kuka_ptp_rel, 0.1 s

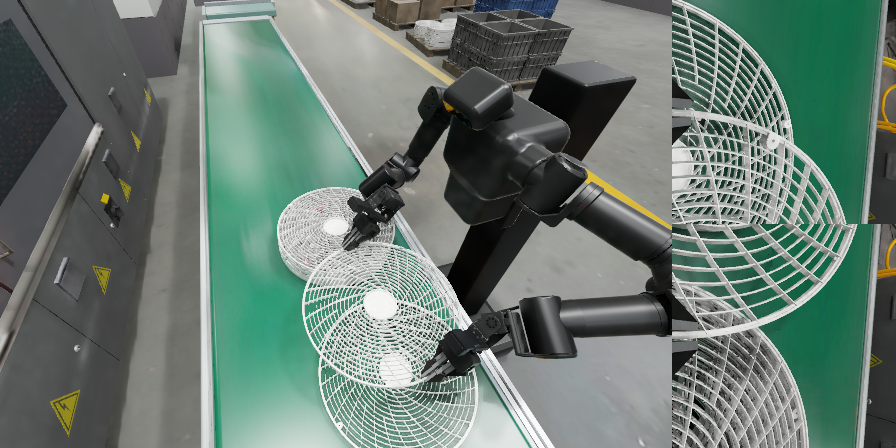R joints -13 -12 35 -121 -76 59 -79, 423 -9 175, 69 9 -72, 13 -99 0, 7. L joints 68 66 45 -129 89 26 31, 364 443 175, 69 9 -72, 13 -99 0, 7. Camera 655 615 973, -20 -66 -72, -95 30 0

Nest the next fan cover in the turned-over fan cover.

R: PTP_REL {A1 -0.39, A2 0.64, A3 0.40, A4 0.67, A5 0.32, A6 -0.10, A7 -0.02}
R: GRIP(0.0)
L: PTP_REL {A1 0.27, A2 -0.53, A3 0.65, A4 0.28, A5 -0.42, A6 0.47, A7 -0.88}
L: GRIP(0.0)
